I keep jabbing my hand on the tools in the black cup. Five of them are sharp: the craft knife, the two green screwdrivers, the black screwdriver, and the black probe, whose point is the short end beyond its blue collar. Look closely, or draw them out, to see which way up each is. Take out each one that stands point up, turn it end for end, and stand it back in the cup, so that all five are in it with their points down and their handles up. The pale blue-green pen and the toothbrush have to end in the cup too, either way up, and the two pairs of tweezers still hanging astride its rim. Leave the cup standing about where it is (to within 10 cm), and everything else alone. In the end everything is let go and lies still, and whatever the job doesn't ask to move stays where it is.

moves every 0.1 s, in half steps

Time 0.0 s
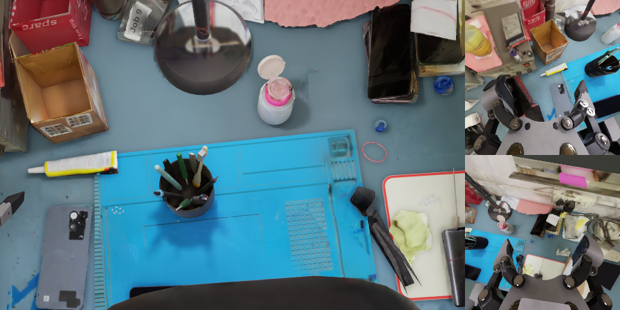C578 R586674323477555580596499529121e608689213 L416707291520560577597498477121e426692170

R486502495500500500460 L514496501496500498460
R473504489500500500460 L530494501494500494460
R439510475498492496460e525482477 L550486504481500479460
R414516466498486494460e535474474 L560488503466496464460
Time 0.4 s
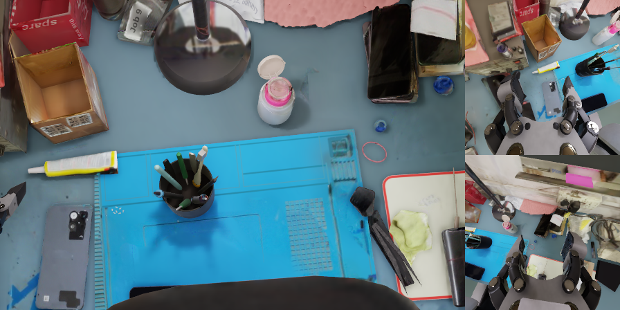C578 R577675320475555580595498531071e610688211 L422707290526567570597483480070e423693174

R396526455497476484460 L556480509460498458460
R386532450495470480460 L548484508456498454467e414492578
R384532450495462476469e537460516 L538484510456496456483e381462560
R384532452495454474483e544448534 L534492502452498458494
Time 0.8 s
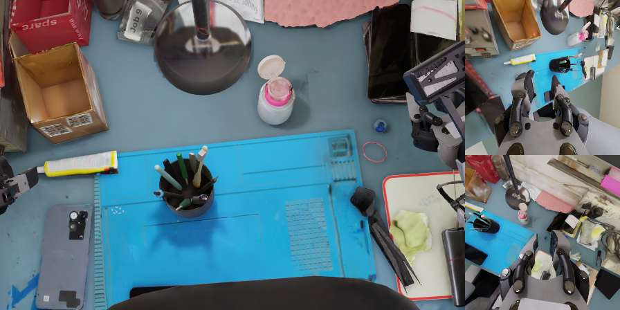C578 R557680312467561572586488549023e614683211 L432704291546573551586450493031e409692188

R390536453495452470494 L534494502452498456500
R390536453497452470500 L536492504452498454500e429456551
R388536453497452472500 L536494502450498456500e444460547
R384536454495452472500e474490591 L534496504450496456500
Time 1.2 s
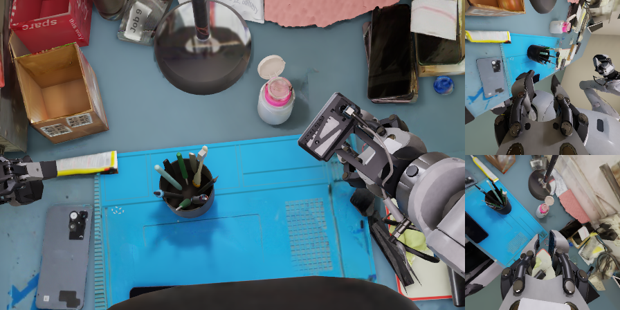C578 R532690300459573555556473578018e614680225 L442702290573564523560423521030e395683199

R384538456495452474500e461490598 L536492504452496454500
R390540459497450472500 L538492504452496454500e484484537
R388544458497448472500 L536492502450496454500
R384546456495448472500e423484600 L536494504450494454500
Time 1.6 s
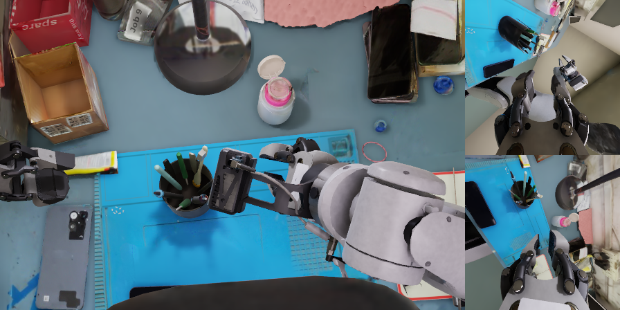C578 R513699292459582539524468592018e604680240 L449699290590543508535419548030e392681206

R386550456495446470500e427454611 L540492504450494452500
R396552465498442466500 L542492502450496452500e513508521
R403556469496440466500 L548490502456496456500
R405558469496442466500e388450579 L556490505458496460500
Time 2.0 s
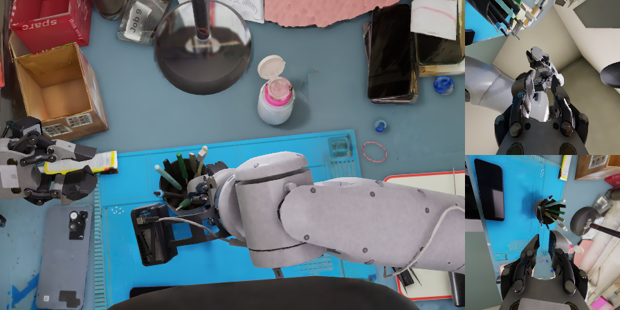C578 R489712282469593517472474592018e585672261 L459696291600508502503437578030e396684211

R421566478498450468500e395454559 L552490505473498475500
R433570487499454472500 L542494504489500487500e504502504
R460558496499474484500 L522494501e484488503
R480540499498490494500e471476515 L506502496
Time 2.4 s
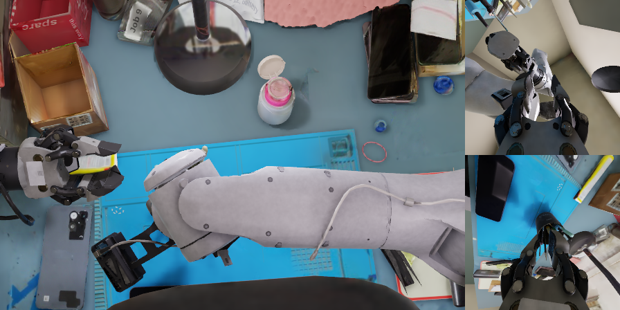C578 R478725280480598509446482582018e569667268 L466695292600499502497444583030e399686211

R496520502e491476514
R502504508
hold
hold
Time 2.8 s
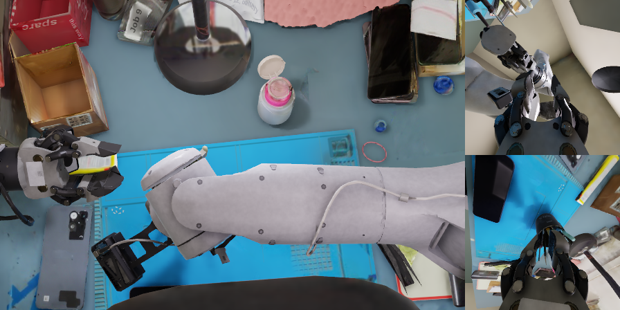C578 R478726280481598508445482581018e568665269 L466695291600499502498444583030e399685212

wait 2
R502512504502492500500
R506526506502486500500
R510536508500492500500e508482506
R510542510e506480508
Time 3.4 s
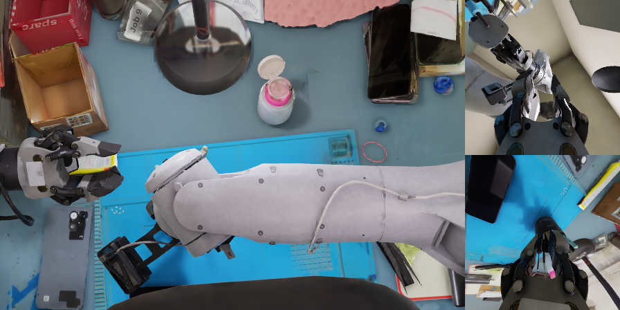C578 R478731280479597507440481577018e569664270 L466695291600499502498444583030e398685212

R511524517502500498495
R508512508500502498495
R504502504500500500494
R502502502500500500495e500490504
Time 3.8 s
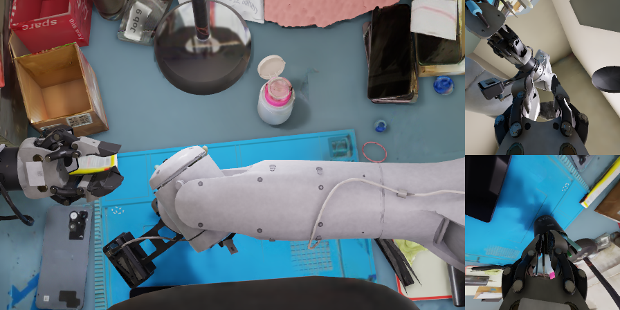C578 R479734282480598508439481577011e569662270 L466695291600499502498444583030e398685212

R502500500500500500495e500490504
R502500502500500498495
R500500500500500500495
R498500500500500500496
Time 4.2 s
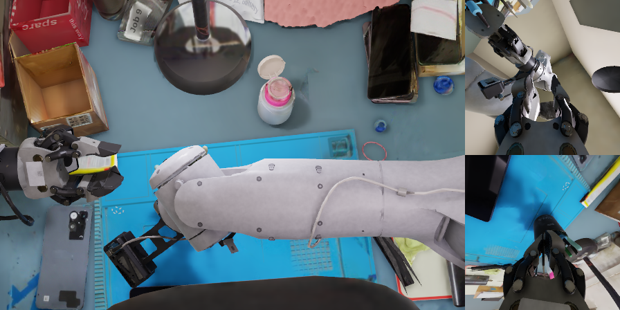C578 R479734283480598508439481577002e569661271 L466695291600499502498444583030e398685212

hold
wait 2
R500500500500500500507
R502486502500500500490
R502472506
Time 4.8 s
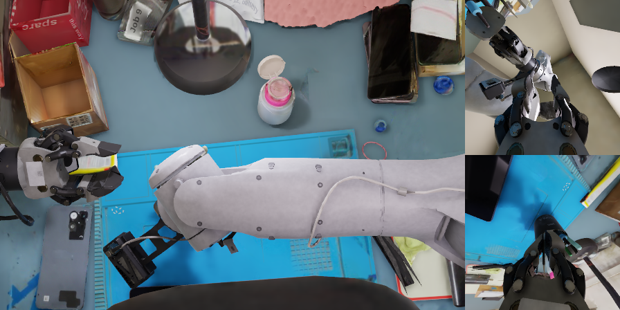C578 R479732282480598507439482577002e571660271 L466695291600499502498444583030e398685212

R508438510497502512499
R515412511493504522499 Le476480503
R533412520482510539499e609474483 Le470474505
R543422526475512557499e638494457 L500504498
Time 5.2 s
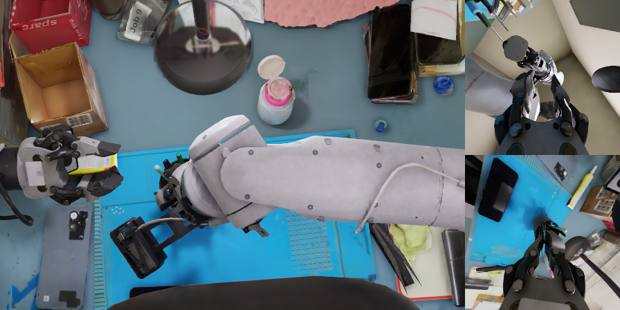C578 R481716283458591498446477581002e584657269 L466695291600500502498444583030e395682212

R560444535473516559499
R563458531471516559499
R559472527471516559499 Le470470507
R557480527469518559499 Le464464508
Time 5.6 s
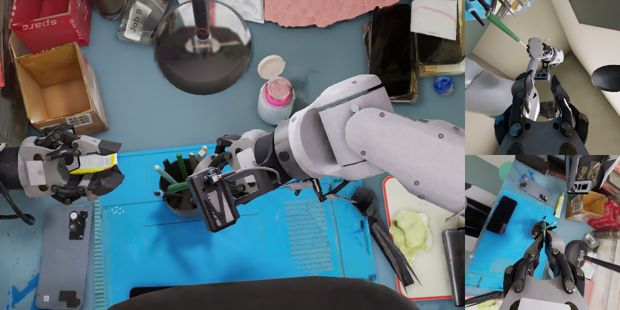C578 R489706288426566488462473589002e605661256 L467694292600498503497444583030e394681213

R549488520469516559499 L498506498
R543494518469516559499e532524450
R533500514467514558499e514526465
R529506511469512557499 Le476474507
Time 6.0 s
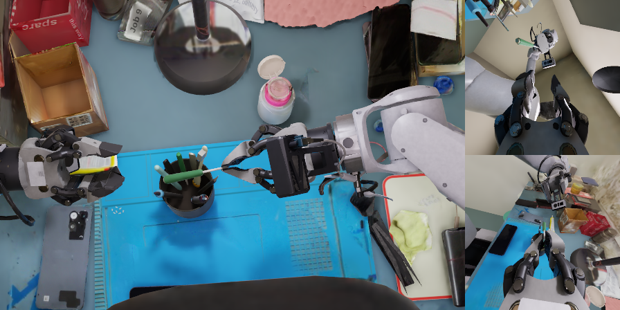C578 R497701292402517486483483597002e611668245 L467695291600499502498444583030e392679213

R516508507469512557499 Le474470507
R502506502469512559499 L496504500
R484490499471512555499
R470474499474510549499
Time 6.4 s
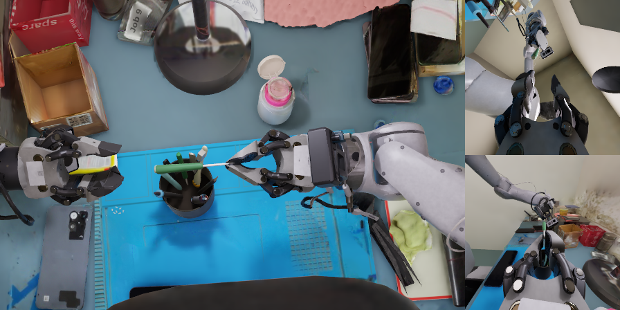C578 R497698293403474496496499600002e605678242 L466695291600499502498444583030e389676214

R470466499485504529499e474518507
R474472499493502512499e491498512 Le484480505
R488480499 Le486482503
R496492498
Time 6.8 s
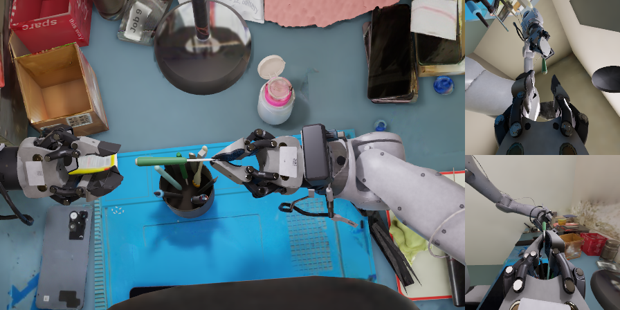C578 R493694293406465499498504600002e602680243 L466695292600499502498444583030e388674215

hold
hold
hold
hold
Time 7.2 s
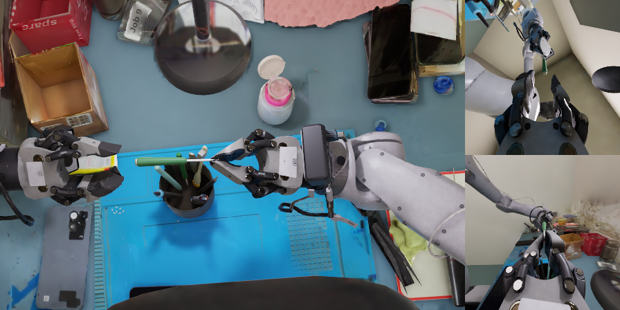C578 R493694293406465499498504600002e602680243 L466695291600499502498444583030e388674215

hold
hold
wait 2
L512496503500500504500
L522492503
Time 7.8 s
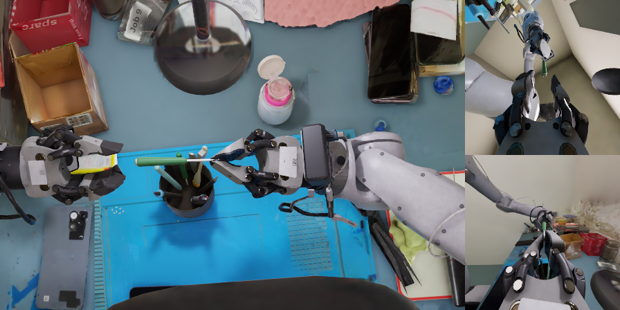C578 R493694293406465499498504600002e602680243 L467695292600501503498445583030e388674215

L534488502502502502500
L542494502
Re504488510 L532494500
Re503486512 L516496497e496494506
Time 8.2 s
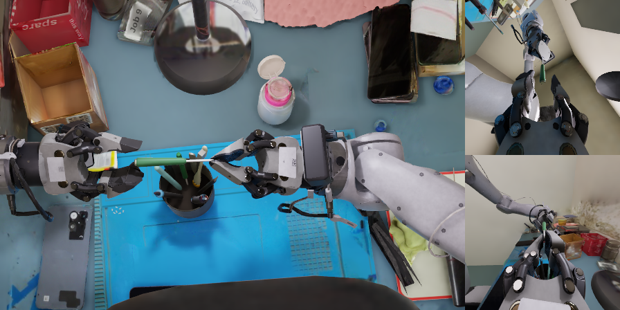C578 R493694293406465499497504600002e602679244 L473694293600502502499444583030e389675216

L506498498e492490506
hold
L502498498500500500470
L502498498500500500470
